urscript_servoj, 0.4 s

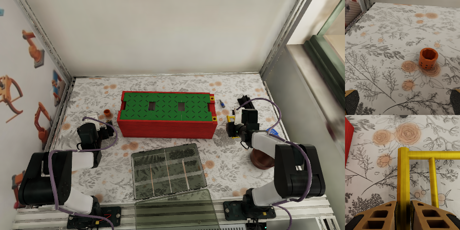R joints -2 87 37 1 -6 1, 363 -301 38, 64 8 -77, 2 -100 -8, 13. L joints 1 90 23 41 -11 -2, 386 339 65, 88 19 -43, 20 -98 -1, 93. Camera -102 16 879, 54 -3 -84, -5 -100 1
servoj([-0.0330, 1.5260, 0.6376, 0.0127, -0.1048, 0.0260]) # right
rq_move(220) # right
servoj([0.0116, 1.5716, 0.4017, 0.7217, -0.1846, -0.0366]) # left
rq_move(0) # left

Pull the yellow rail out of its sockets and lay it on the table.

servoj([-0.0375, 1.5970, 0.5966, 0.1370, -0.0751, 0.0135]) # right
rq_move(255) # right
